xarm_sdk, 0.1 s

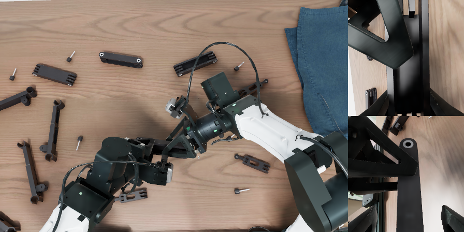R 237 44 115, -28 86 -43, 69 -13 -71, 58. L 236 92 111, 60 -46 -65, -69 12 -72, 33. Camera 30 19 907, 34 1 -94, -2 -100 -2
right.set_servo_cartesian([236.9, 43.6, 114.6, -121.4, -33.9, 37.0])
right.set_gripper_position(542)
left.set_servo_cartesian([236.4, 91.8, 110.7, -132.4, -14.1, -115.2])
left.set_gripper_position(305)

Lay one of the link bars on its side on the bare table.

right.set_servo_cartesian([236.9, 43.6, 113.7, -121.3, -34.5, 36.9])
right.set_gripper_position(463)
left.set_servo_cartesian([236.4, 92.0, 110.5, -132.4, -14.1, -115.2])
left.set_gripper_position(205)
